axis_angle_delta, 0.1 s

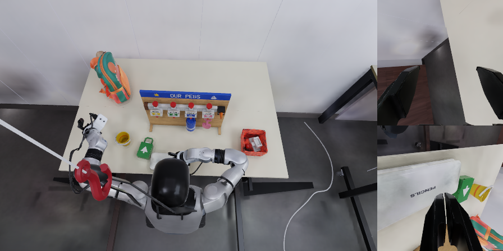R 191 47 91, 3 63 -78, -1 78 63, 0. L 334 457 177, 62 59 -52, -18 -53 -83, 70. Camera -107 -45 1069, 46 1 -89, 4 -100 1

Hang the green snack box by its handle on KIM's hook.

right position: 0.0 0.0 0.0
left position: 1.9 -1.8 -0.1; rotation: -0.70 -0.16 0.70 11.9; gripper: 7.0
